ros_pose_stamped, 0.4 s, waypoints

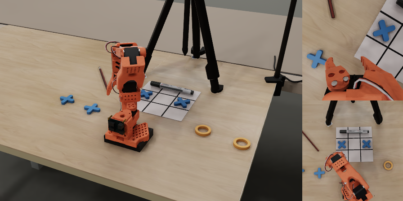R 112 88 47, 18 13 -98, 49 -87 -3, 51. Camera -677 -368 565, 78 36 -51, 42 -91 0
pose: {position: {x: 0.1118, y: 0.0880, z: 0.0465}, orientation: {x: -0.961, y: -0.251, z: -0.103, w: 0.042}}
gripper: {position: 0.0508}

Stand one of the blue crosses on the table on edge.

pose: {position: {x: 0.0667, y: 0.1515, z: 0.0470}, orientation: {x: -0.912, y: -0.411, z: 0.008, w: -0.005}}
gripper: {position: 0.0444}
